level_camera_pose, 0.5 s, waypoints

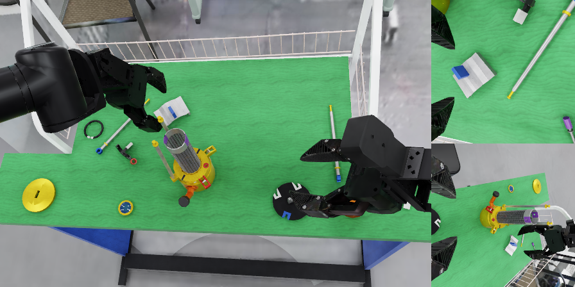R 26 650 215, -70 65 29, 38 0 93, 57. L -246 802 444, 29 95 14, 9 -18 98, 70. Camera 874, -15 91 39, 99 16 0
R506662304430565529538500593057 L438701361529595514509482598070

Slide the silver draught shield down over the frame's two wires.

L437703362540588524459494591070
